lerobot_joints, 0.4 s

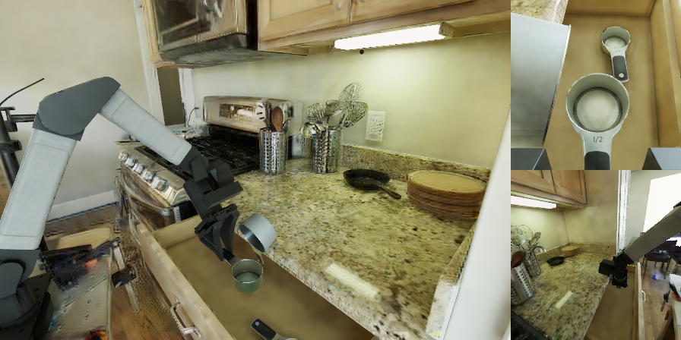R joints 11 119 73 -37 44 82, 394 -12 -35, 22 -66 -72, -96 -29 -3, 23. Camera 222 -498 361, 45 83 -33, 87 -48 -3
{"j1.pos": 10.8, "j2.pos": 118.6, "j3.pos": 73.3, "j4.pos": -37.2, "j5.pos": 43.6, "j6.pos": 81.7, "grip.pos": 31}

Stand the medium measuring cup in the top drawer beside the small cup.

{"j1.pos": 11.0, "j2.pos": 127.4, "j3.pos": 69.4, "j4.pos": -28.1, "j5.pos": 44.8, "j6.pos": 82.3, "grip.pos": 0}
